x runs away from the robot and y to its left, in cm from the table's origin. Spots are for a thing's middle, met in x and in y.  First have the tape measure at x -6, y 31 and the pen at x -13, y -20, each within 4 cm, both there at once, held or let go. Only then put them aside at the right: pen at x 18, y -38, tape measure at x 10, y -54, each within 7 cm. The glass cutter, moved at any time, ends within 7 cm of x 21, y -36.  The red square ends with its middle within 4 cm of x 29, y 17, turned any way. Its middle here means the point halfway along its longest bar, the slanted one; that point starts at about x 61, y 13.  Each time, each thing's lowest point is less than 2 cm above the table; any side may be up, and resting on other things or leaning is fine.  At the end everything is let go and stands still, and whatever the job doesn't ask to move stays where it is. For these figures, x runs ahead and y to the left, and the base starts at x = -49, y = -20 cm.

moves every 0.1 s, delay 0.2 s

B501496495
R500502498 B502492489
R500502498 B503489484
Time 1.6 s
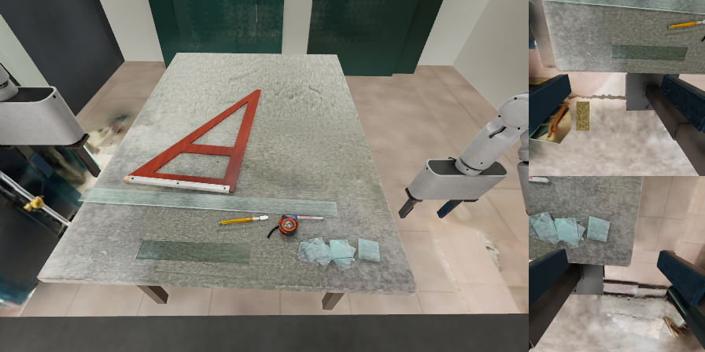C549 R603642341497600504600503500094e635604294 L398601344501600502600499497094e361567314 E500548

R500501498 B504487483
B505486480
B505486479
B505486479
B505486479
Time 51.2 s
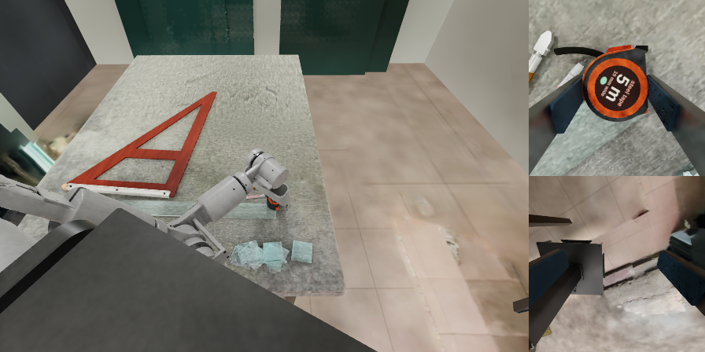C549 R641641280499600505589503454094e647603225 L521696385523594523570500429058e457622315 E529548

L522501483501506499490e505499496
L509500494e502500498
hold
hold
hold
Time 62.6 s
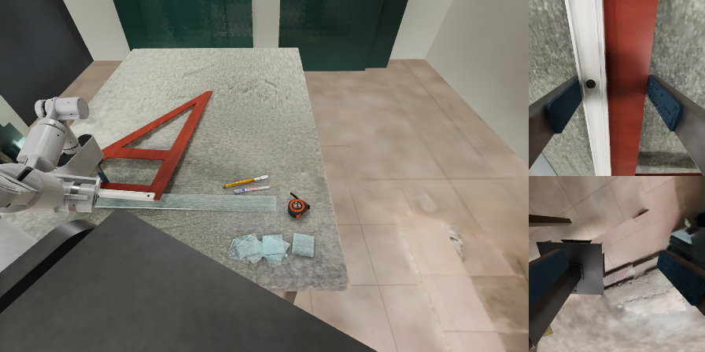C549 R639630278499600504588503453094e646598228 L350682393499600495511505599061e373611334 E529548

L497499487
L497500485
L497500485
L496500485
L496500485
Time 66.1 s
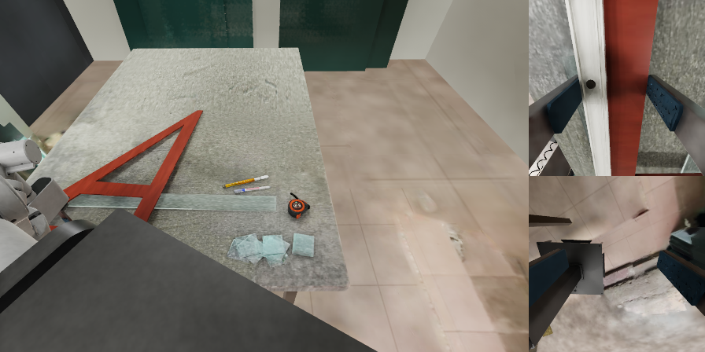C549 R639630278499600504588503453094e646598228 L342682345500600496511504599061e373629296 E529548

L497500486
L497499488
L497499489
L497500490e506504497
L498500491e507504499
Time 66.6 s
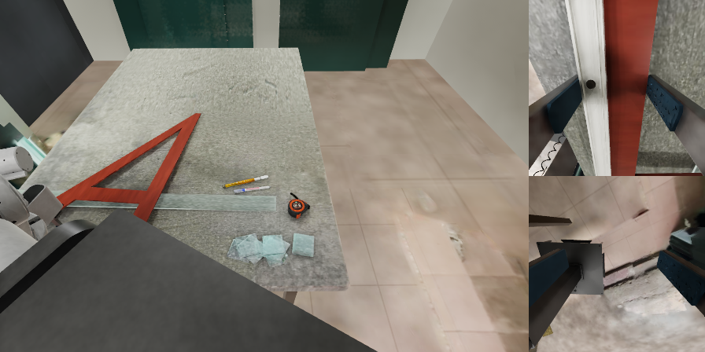C549 R639630278499600504588503453094e646598228 L341682339500600496511504599061e374630292 E529548

L499502496
L499505498501499500490
L499506499
L499505499
L499504499501500500490
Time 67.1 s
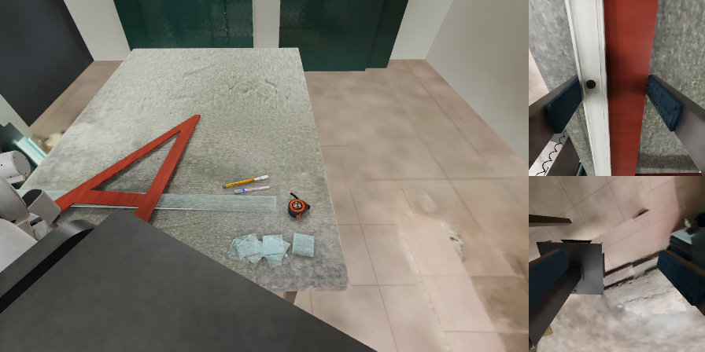C549 R639630278499600504588503453094e646598229 L341684338500600497511503599061e377631291 E529548

L499504499e508504502
L498504500e509504503
L499503500
L499502499501499500490
L499502499
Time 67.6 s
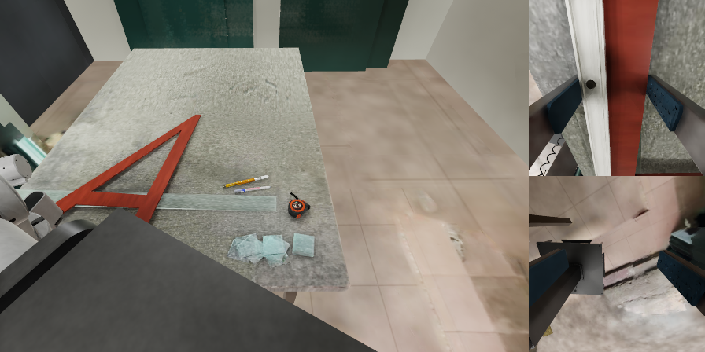C549 R639630278499600504588503453094e646598228 L341686338501600498511502599061e378632291 E529548

L499502499
L499502499
L498502499501500501490
L498502499e508503503
L499502500e508503505
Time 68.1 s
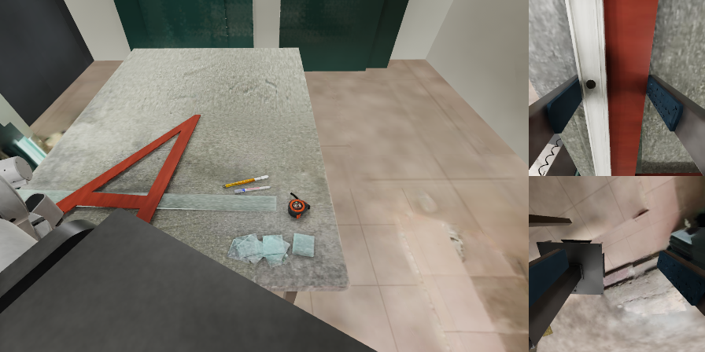C549 R639630278499600504588503453094e646598229 L341688338500600499511501599061e380633291 E529548

L500502500
L499501499
L499501499
L499502499
L498502499501499500490
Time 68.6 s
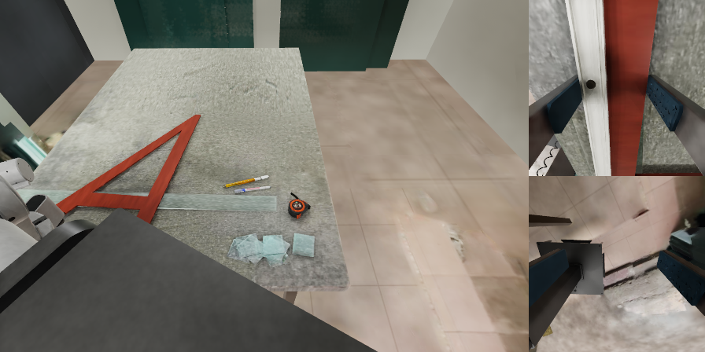C549 R639630278499600504588503453094e646598228 L341689338500600499511501599061e382633292 E529548

L498501499
Le506502504
Le506502504
hold
hold
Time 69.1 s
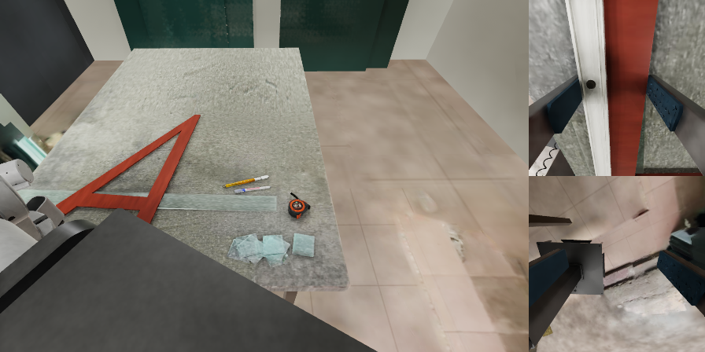C549 R639630278499600504588503453094e646598228 L341689338501600499511500599061e383634292 E529548

L500501500
L500502500
L500502500
L499502499
L500502499
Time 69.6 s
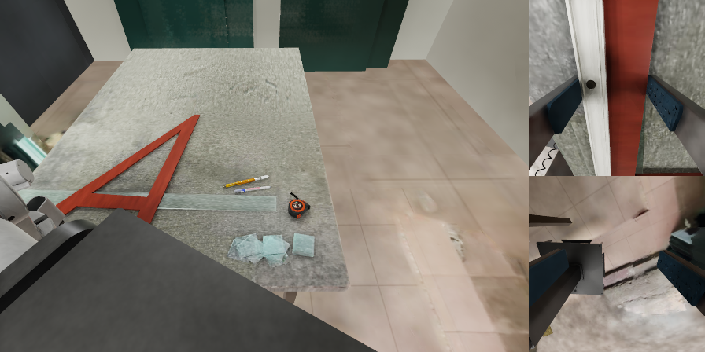C549 R639630278499600504588503453094e646598228 L341690338500600500511500599061e383634292 E529548

L500502500
L500503500e506502505
L500503500e507502506
L500502500
L500500500
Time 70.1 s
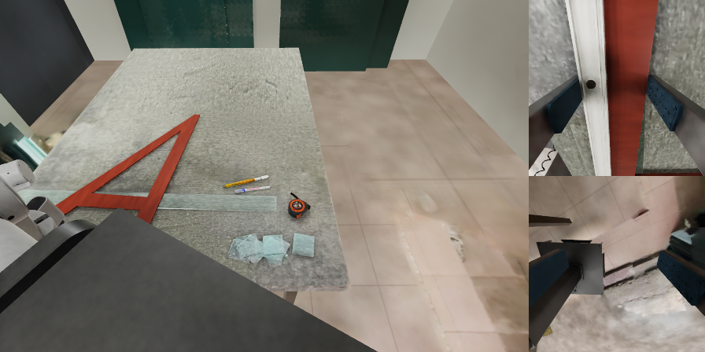C549 R639630278499600504588503453094e646598228 L340690338500600500511500599061e384634293 E529548

hold
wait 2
L500500500500500500520
L500500500500500500520
L500478500500500500516
L500456499
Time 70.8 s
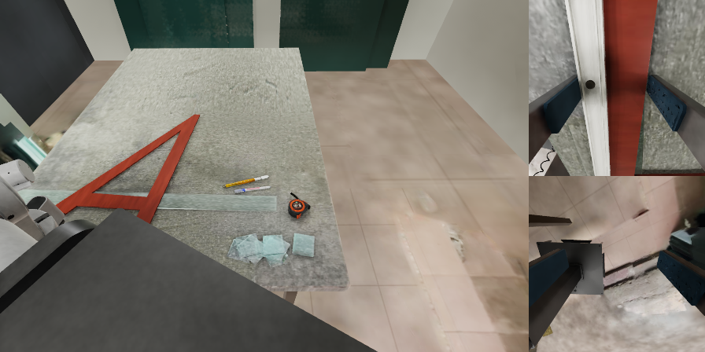C549 R639630278499600504588503453094e646598228 L340690339500600501511499599078e383634295 E529548

L499448500
L500448500
L500470501
L499492501e499498508
hold
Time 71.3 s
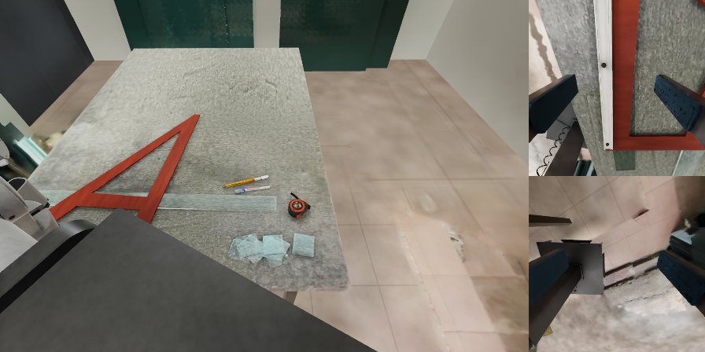C549 R639630278499600504588503453094e646598228 L340668338499600501511499599080e378630301 E529548

hold
hold
hold
hold
hold
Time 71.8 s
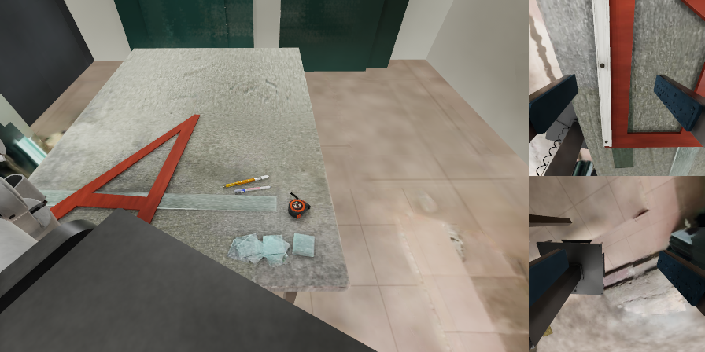C549 R639630278499600504588503453094e646598228 L340668339499600501511499599080e378630303 E529548

hold
hold
hold
hold
hold
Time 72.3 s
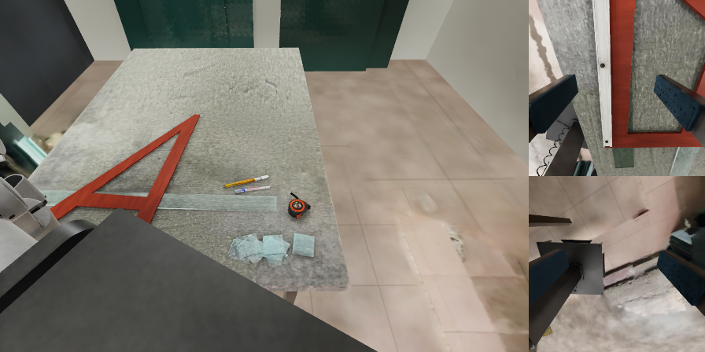C549 R639630278499600504588503453094e646598228 L340668339499600501511499599080e378630303 E529548

hold
hold
hold
hold
hold
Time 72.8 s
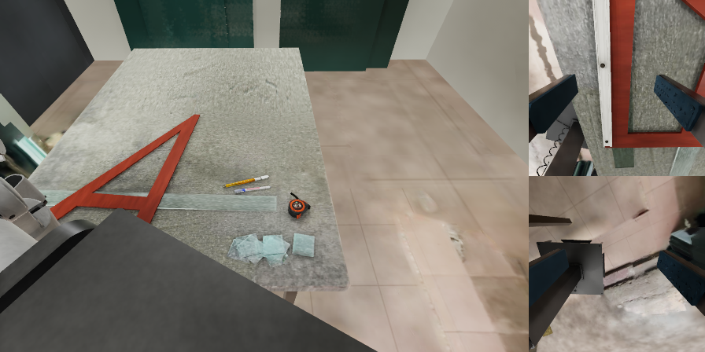C549 R639630278499600504588503453094e646598228 L340668339499600501511499599080e378630303 E529548

done
